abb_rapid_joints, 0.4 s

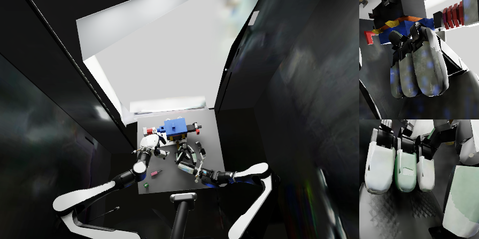R joints -53 -80 63 -9 48 -168, 437 -12 54, 78 8 -62, 6 -100 -6, 16, tips 47 88 68, 52 49 74, 23 78 2, 36 76 -13, 48 75 -28. L joints 18 -52 35 86 48 -69, 411 88 145, 19 -86 -47, 96 25 -7, 40, tips 29 -109 66, 35 -47 72, 9 -85 -1, 27 -83 -16, 40 -82 -29. Camera 74 8 1189, 43 0 -90, -4 -100 -2
T_ROB_R: MoveAbsJ [-53.5,-80.2,63.4,-8.9,47.7,-167.8], vmax, fine, tool0;
T_ROB_R: g_MoveTo 16.1;
T_ROB_R: Set_thumb [47.4,88.4,67.7];
T_ROB_R: Set_index [52.4,49.3,74.4];
T_ROB_R: Set_middle [22.7,77.7,1.7];
T_ROB_R: Set_ring [36.1,75.7,-13.4];
T_ROB_R: Set_little [48.4,74.8,-28.5];
T_ROB_L: MoveAbsJ [18.4,-52.0,34.6,85.7,47.7,-69.1], vmax, fine, tool0;
T_ROB_L: g_MoveTo 40.3;
T_ROB_L: Set_thumb [29.5,-108.9,66.1];
T_ROB_L: Set_index [34.7,-46.7,72.0];
T_ROB_L: Set_middle [9.4,-85.1,-1.2];
T_ROB_L: Set_ring [26.6,-82.7,-16.3];
T_ROB_L: Set_little [39.6,-81.6,-28.6];

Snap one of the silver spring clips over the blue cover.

T_ROB_R: MoveAbsJ [-50.1,-77.3,60.7,-7.6,42.1,-164.6], vmax, fine, tool0;
T_ROB_R: g_MoveTo 0.0;
T_ROB_R: Set_thumb [47.4,89.2,67.9];
T_ROB_R: Set_index [52.4,48.7,74.6];
T_ROB_R: Set_little [48.4,74.8,-28.4];
T_ROB_L: g_MoveTo 46.2;
T_ROB_L: Set_thumb [29.5,-108.7,66.1];
T_ROB_L: Set_index [34.6,-47.6,71.8];
